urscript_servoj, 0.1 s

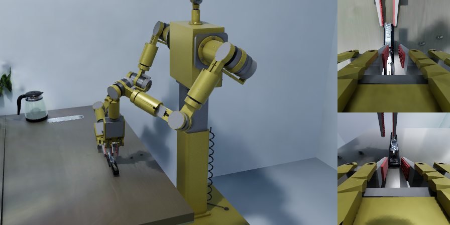R joints -66 91 -134 42 -79 48 -108, 476 34 17, 6 91 -40, 100 -6 0, 28. L joints -124 -91 140 -85 -38 93 38, 467 121 59, -2 -31 -95, -100 6 1, 21. Torso joints 233. Base. Camera 814 1782 872, -33 -88 -34, -94 35 0
servoj([-1.1602, 1.5823, -2.3433, 0.7370, -1.3795, 0.8353, -1.8875]) # right
rq_move(168) # right
servoj([-2.1610, -1.5845, 2.4499, -1.4909, -0.6600, 1.6286, 0.6561]) # left
rq_move(190) # left
set_torso([0.233])
set_base([0.000, 0.000, 0.0000])

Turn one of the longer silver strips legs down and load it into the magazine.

rq_move(204) # right
servoj([-2.1496, -1.5673, 2.4315, -1.5085, -0.6738, 1.6182, 0.6722]) # left
rq_move(187) # left
set_base([0.000, 0.000, -0.0001])
